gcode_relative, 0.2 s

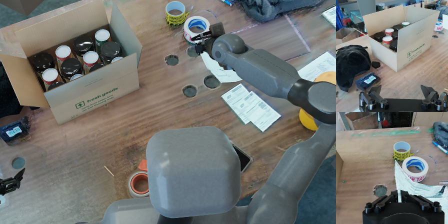R 735 -180 175, 64 19 -75, 28 -96 0, 8. L 298 454 241, 76 -30 -58, -38 -93 -1, 89. Camera -215 30 1461, 47 -5 -88, -10 -99 0

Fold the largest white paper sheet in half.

T1 G91 G1 X3.2 Y-12.0 Z2.6 A2.7 B0.7 C-0.2 S0.0
